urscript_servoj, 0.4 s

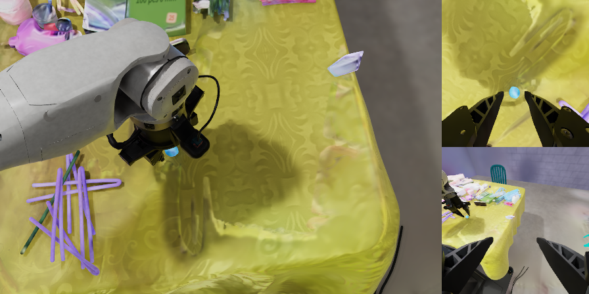R joints -132 -62 167 -129 18 50 78, 253 -413 270, 75 30 -60, 37 -93 0, 82. L joints 13 -63 10 -86 9 11 -73, 414 57 29, 0 -1 -100, -65 76 0, 39. Camera 104 12 792, 36 -4 -93, -12 -99 0
servoj([-2.3009, -1.0740, 2.9151, -2.2486, 0.3211, 0.8776, 1.3542]) # right
rq_move(0) # right
servoj([0.2268, -1.0946, 0.1695, -1.5095, 0.1485, 0.2003, -1.2691]) # left
rq_move(135) # left

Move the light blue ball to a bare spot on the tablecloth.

servoj([0.2038, -1.1051, 0.2188, -1.5006, 0.1170, 0.2041, -1.2313]) # left
rq_move(137) # left
